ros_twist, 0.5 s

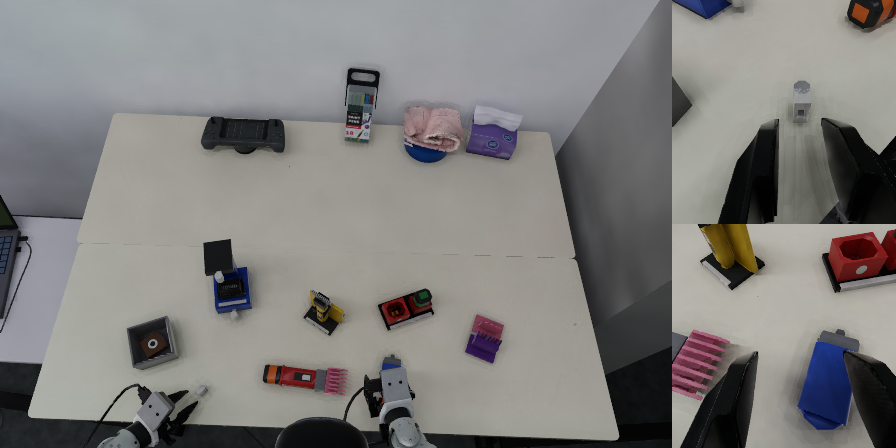R 236 -101 68, 79 23 -58, 23 -97 -7, 52. L 179 283 31, 65 -56 -51, -65 -76 0, 25. Camera 26 -6 1099, 47 1 -88, 4 -100 1

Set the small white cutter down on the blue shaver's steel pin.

right_twist: {linear: {x: -0.043, y: -0.038, z: -0.049}, angular: {x: -0.15, y: 0.27, z: -0.62}}
right_gripper: {position: 0.054}
left_twist: {linear: {x: 0.001, y: 0.000, z: 0.001}, angular: {x: 0.00, y: 0.00, z: 0.01}}
left_gripper: {position: 0.025}
